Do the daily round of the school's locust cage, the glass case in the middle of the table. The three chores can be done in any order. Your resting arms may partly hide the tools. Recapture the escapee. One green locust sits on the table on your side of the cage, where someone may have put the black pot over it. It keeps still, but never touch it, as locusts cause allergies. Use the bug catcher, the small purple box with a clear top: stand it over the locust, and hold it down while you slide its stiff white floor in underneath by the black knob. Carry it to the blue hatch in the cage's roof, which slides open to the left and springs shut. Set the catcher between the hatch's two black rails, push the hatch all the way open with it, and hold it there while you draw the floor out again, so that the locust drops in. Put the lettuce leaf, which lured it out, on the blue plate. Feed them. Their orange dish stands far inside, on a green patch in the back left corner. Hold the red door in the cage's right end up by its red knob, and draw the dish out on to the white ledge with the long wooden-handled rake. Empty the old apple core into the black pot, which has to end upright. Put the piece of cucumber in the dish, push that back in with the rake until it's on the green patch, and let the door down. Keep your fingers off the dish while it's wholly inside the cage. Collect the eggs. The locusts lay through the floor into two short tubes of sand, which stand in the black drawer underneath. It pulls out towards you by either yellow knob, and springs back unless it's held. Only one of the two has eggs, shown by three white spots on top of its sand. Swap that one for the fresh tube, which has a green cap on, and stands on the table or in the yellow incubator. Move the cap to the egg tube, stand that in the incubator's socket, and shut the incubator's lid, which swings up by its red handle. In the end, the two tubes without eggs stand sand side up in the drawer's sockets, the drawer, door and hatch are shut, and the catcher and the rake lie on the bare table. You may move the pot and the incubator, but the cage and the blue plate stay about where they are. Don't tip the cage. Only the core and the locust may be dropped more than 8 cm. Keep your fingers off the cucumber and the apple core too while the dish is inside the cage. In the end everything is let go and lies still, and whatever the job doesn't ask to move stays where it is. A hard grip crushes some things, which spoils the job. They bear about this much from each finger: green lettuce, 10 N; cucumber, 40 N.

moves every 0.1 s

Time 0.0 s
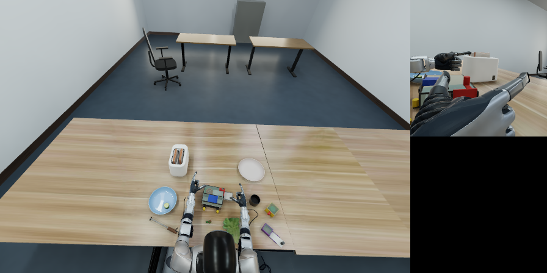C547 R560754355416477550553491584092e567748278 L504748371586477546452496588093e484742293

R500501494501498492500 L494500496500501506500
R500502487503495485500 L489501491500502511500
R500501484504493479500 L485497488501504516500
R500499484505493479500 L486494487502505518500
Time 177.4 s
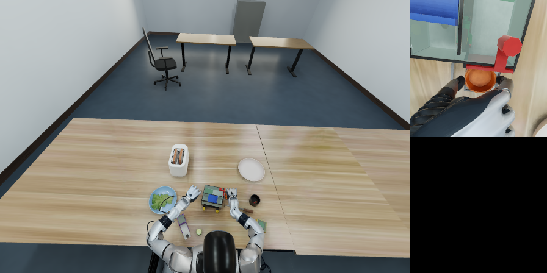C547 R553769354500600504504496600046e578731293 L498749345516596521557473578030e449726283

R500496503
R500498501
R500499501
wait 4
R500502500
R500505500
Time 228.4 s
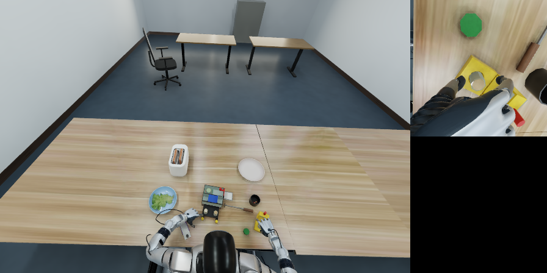C547 R598770309498598520477480595046e600719240 L499782316537588470566498575070e450735272

R511500504501502503500
R511499504502502503500
R509498504502502502500
R507498502
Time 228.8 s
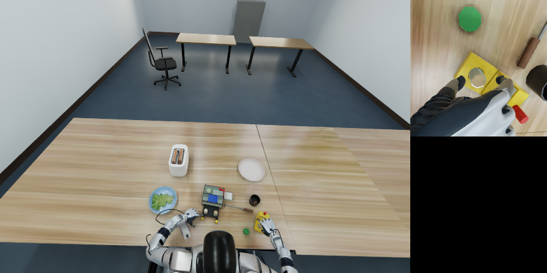C547 R601771309495598521478479595046e600719242 L499782316537588470566498575070e450735272

R505497502
R504496503
R504497502
R504496503
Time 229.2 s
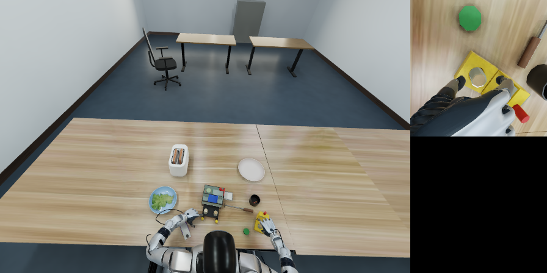C547 R601771309495598521479479595046e600719242 L499782316537588470566498575070e450735272

R503496503
R502497502
R502498501
hold
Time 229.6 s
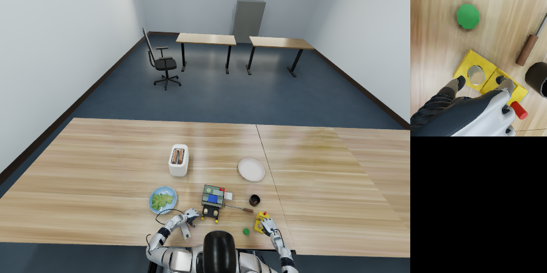C547 R602771310495597522479478595046e600719242 L499782316537588470566498575070e450735272

hold
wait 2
R500506500
R500513500
R500518499
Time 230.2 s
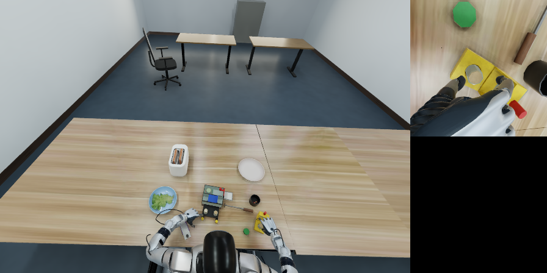C547 R602772311494597523480476595046e600721243 L499782316537588470566498575070e450735272

R499520497
R499516497
R499512497
R499508497
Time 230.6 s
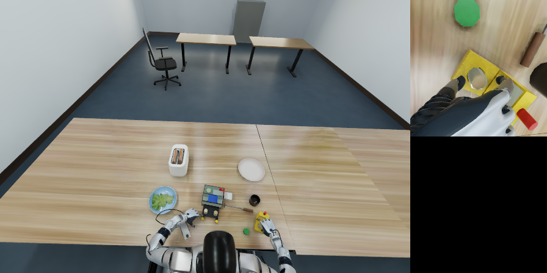C547 R602776310494597523480477595046e599723244 L499782316537588470566498575070e450735272

R498505498
R497504498499500500463
R497503498499500500463
R498503499499499500485
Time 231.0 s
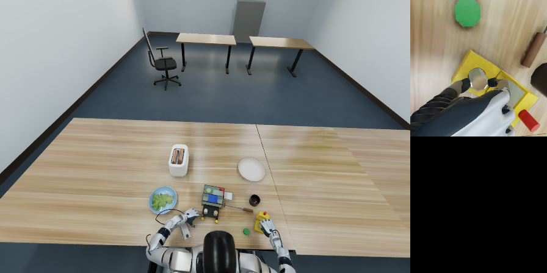C547 R602776310495597523481477595025e599724244 L499782316537588470566498575070e450735272

R498503499499499500490
R498503498499499500490
R499503498499500500490
R499501498
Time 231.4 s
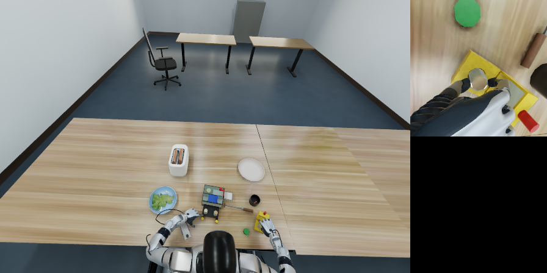C547 R602776310495597523480476595025e599724244 L499782316537588470566498575070e450735272

R499500498
R499497498
R499494499
R500491500
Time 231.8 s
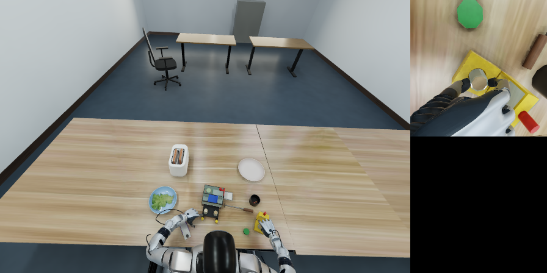C547 R602776309495598521480478595025e599723243 L499782316537588470566498575070e450735272

R500488502
R500482503
R500477503
R501481504
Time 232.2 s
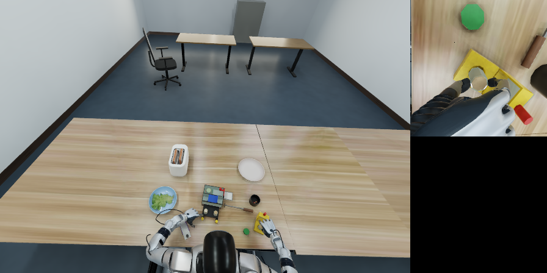C547 R602772308495598520479480596025e600720242 L499782316537588470566498575070e450735272

R501488505
R501493505
R501495504
R501495504
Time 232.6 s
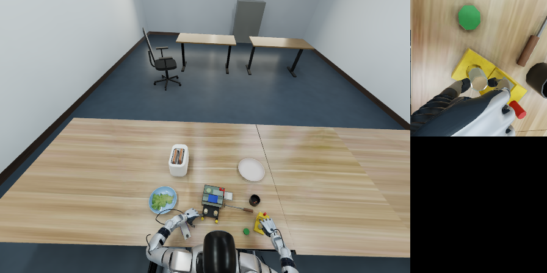C547 R601771309495598521479478595025e600719242 L499782316537588470566498575070e450735272

R502497502
R501498502
hold
hold
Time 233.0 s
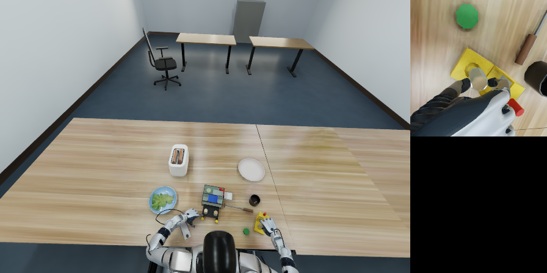C547 R602770310495597522480478595025e600719242 L499782316537588470566498575070e450735272

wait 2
R486496500
R471492501499499500490
R473492502
R471495503
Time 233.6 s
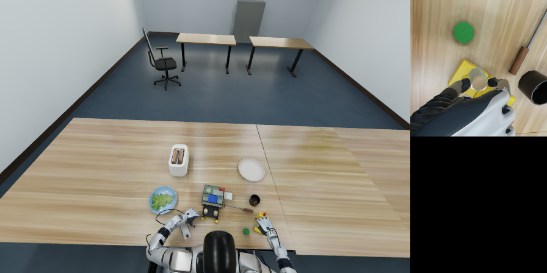C547 R595768310495598521479478595025e599719240 L499782316537588470566498575070e450735272

R467500502
R463501501
R461501500500498499490
R459502500
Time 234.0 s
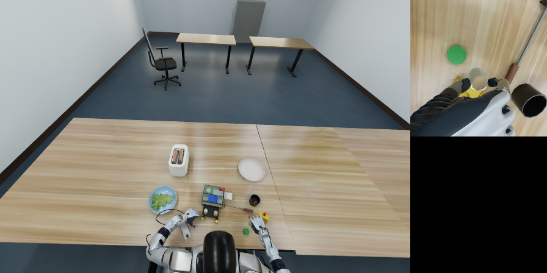C547 R585767312494597522480478595025e598723239 L499782316537588470566498575070e450735272

R461502500500497499490
R460502500
R458503499
R459503499
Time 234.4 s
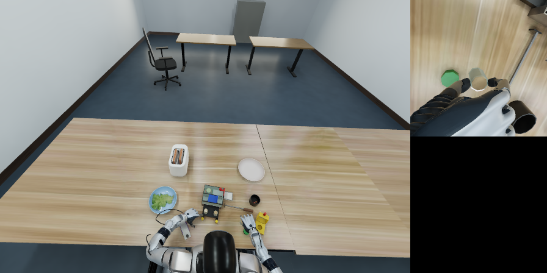C547 R570768313494597522479477595025e594731240 L499782316537588470566498575070e450735272

R466515499
R471527498499497500490
R480523498
R489517497
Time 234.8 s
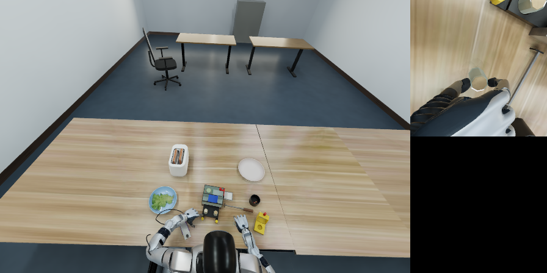C547 R562774314493598521478478595025e589738242 L499782316537588470566498575070e450735272

R493512497
R494510498
R493508499
R493506499
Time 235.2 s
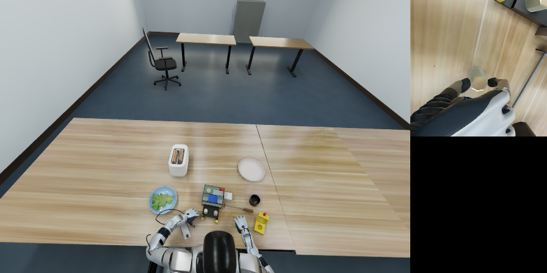C547 R562778313494598520478479595025e588739242 L499782316537588470566498575070e450735272

R493506499
R493504498
R493502498
R493502498500498500521
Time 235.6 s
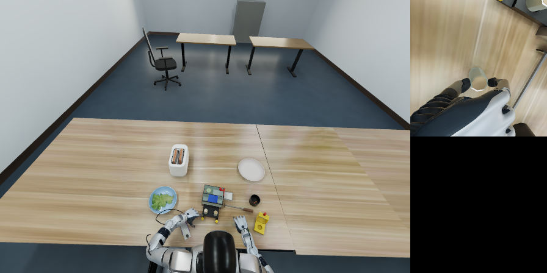C547 R562778314494597521478478595026e588739243 L499782316537588470566498575070e450735272

R493502497500498500521
R493501497500498500511
R493500498
R494500498
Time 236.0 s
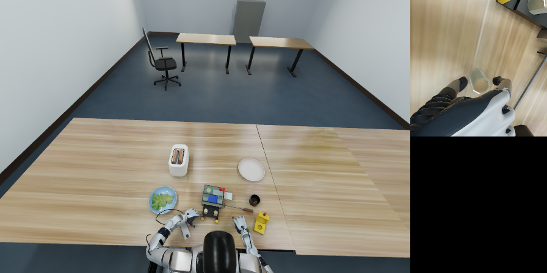C547 R561779313494598521477478595038e588739242 L499782316537588470566498575070e450735272

R496500499
R498499500
R499495500
R499491500
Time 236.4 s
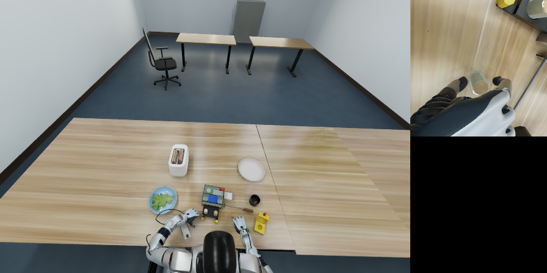C547 R561779313493598521476478595038e588739242 L499782316537588470566498575070e450735272

R495479501
R492471503
R481475508500499500500
R471483513
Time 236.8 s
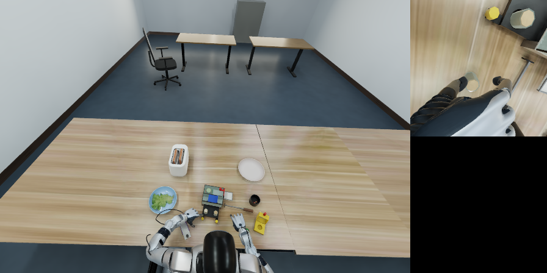C547 R556770315493597521475478594038e587740245 L499782316537588470566498575070e450735272

R468492512500498499500
R466498509500497499500
R465501510500497499500
R466503510499497499500
